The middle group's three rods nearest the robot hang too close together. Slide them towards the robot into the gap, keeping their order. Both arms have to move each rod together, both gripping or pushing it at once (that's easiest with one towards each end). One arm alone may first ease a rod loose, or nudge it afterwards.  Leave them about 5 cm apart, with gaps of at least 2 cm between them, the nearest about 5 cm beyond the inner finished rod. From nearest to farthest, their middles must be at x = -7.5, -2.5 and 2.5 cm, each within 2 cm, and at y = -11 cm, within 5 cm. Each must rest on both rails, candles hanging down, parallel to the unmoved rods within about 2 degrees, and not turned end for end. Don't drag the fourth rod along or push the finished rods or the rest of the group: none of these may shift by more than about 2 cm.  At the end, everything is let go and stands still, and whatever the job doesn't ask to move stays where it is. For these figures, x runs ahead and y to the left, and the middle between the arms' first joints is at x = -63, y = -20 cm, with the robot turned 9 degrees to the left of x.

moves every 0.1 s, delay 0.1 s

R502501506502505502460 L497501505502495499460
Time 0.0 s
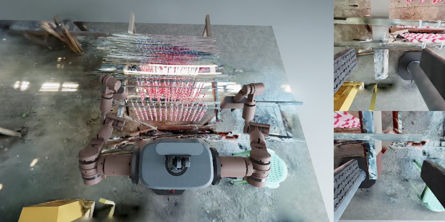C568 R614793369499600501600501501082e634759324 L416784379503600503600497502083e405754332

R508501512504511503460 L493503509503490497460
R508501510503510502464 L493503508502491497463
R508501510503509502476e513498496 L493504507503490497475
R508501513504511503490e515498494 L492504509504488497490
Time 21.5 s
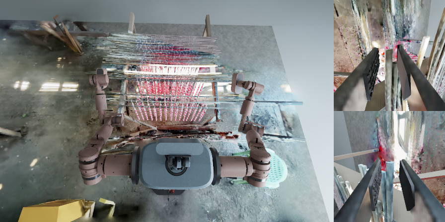C568 R636804439503582557499557418022e627760326 L380797440495581558508443581023e404756330

R500502501 L500502502
R500502502
R500502502 L500502501
L500502501
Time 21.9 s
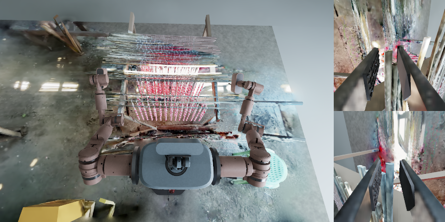C568 R636805440503582557499557418022e627760326 L380798441495581558508443581023e404756330

R500502501 L501502501
R500502502 L500502501
R500502501 L500501501
R500502501 L500502501
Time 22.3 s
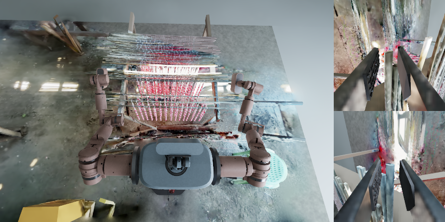C568 R636806440503582557499557418022e627760327 L380798441495581558508443581023e404756330

R500502501 L500502502
hold
hold
hold
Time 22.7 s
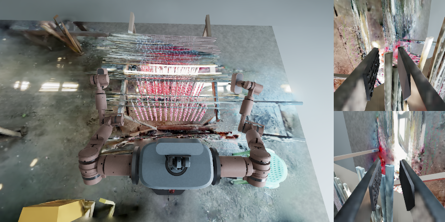C568 R636806441503582557499557418022e627759327 L380799441495581558508443581023e404755331

hold
R500500500500500500478 L500500500500500501478
R500500500500500500478 L500499500500500501478
R500500500500501501490 L500500500500501500490
R500500500500501501490 L500500500500501500490
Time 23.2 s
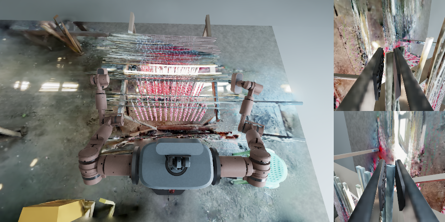C568 R636806441503582557501557418011e627759327 L380799441495581558507443582011e404755331

R501500500500501501491 L500500499499501501490
hold
hold
hold
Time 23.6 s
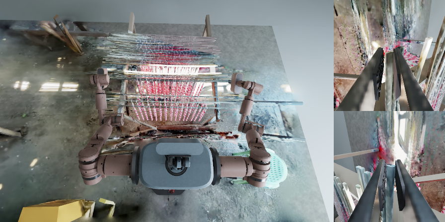C568 R636806441503582557501557418011e627760327 L380799442495582558507443582011e404755331

hold
R500498495 L500498495
R500496490 L500496490
R501498487 L501498488
R501499487 L502500487
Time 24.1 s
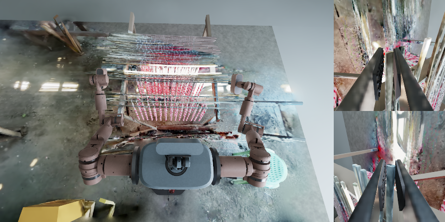C568 R635806438502583556500556417011e627761325 L379797439495582558508443582011e404757330

R502500486 L503501486
R502500486 L503501486
R503500486 L503502486
R503499487 L503501486
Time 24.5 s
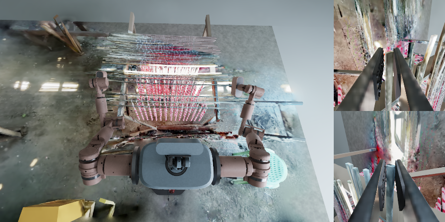C568 R636806432502583556500556417011e629765321 L380797433495582558508443582011e406761326

R503499487 L503501486
R503499488 L503501488
R503499490 L503501489
R502500491 L503501490
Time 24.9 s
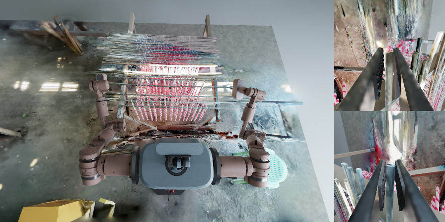C568 R637806426502583556500556417011e631768317 L381797428495582558508443582011e407764323

R502500491 L502501491
R502499492 L502501492
R502499493 L502501493
R502499494 L502501494
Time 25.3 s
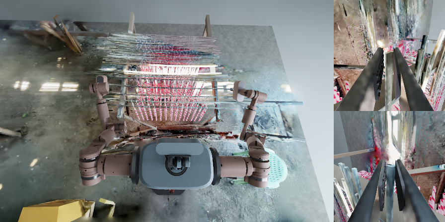C568 R638806423502583556500556417011e632769314 L382797424495582558508443582011e408766321

R502499495 L501500494
R501499495 L501500495
R501499496 L501501495
R501499496 L501501495
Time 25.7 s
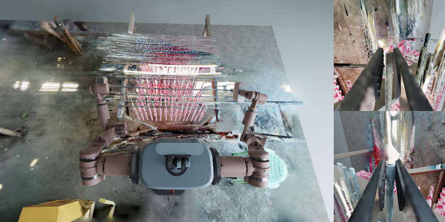C568 R638806421502583556500556417011e633770312 L383797422495582558508443582011e409767319

R501499497 L501500496
R501499497 L501500497
R501499497 L501501497
R501500498 L500501497
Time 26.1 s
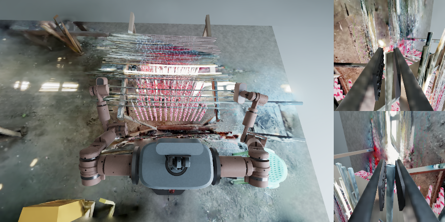C568 R639806419502583556500556417011e633771311 L383798421495582558508443582011e409768318

R500500498 L500501497
R500499498 L501501497
R501499498 L500501498
R501500498 L500501498
